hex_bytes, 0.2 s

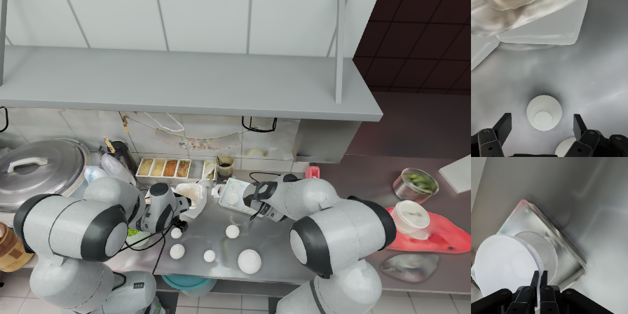R 157 1023 602, -17 93 33, 41 37 -83, 5. L -270 1094 485, 1 100 1, 92 0 -39, 76. Camera 1144, 1 76 65, 100 -2 0

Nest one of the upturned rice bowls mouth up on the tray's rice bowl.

7FE801806800800800FF28098067FA80080080022B
